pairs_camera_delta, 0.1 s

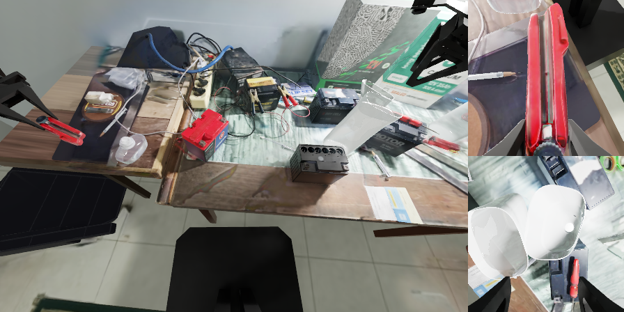R 369 -166 320, -11 40 91, 59 -71 39, 51. L -454 -84 384, 57 63 53, -43 77 -47, 32. Base. Camera 414, 2 -49 -87

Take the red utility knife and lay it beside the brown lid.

R: position x=+0 y=-1 z=-1 rotation rx=+0.2 ry=+0.0 rz=+0.0 grip=+1 | L: position x=+2 y=-5 z=+13 rotation rx=+1.6 ry=+0.2 rz=+1.1 grip=-32 | base forward=+0 left=+0 turn_left=+0.0
